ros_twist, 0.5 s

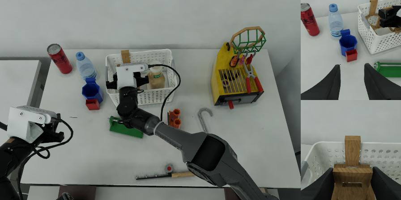R 464 126 158, 92 13 -36, 14 -99 0, 44. L 237 309 268, 80 -16 -57, -20 -98 -1, 28. Camera 3 14 854, 44 3 -90, 2 -100 -3

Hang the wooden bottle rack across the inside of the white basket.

right_twist: {linear: {x: 0.000, y: 0.000, z: 0.000}, angular: {x: 0.00, y: 0.00, z: 0.00}}
right_gripper: {position: 0.032}
left_twist: {linear: {x: 0.000, y: 0.000, z: 0.000}, angular: {x: 0.00, y: 0.00, z: 0.00}}
left_gripper: {position: 0.028}
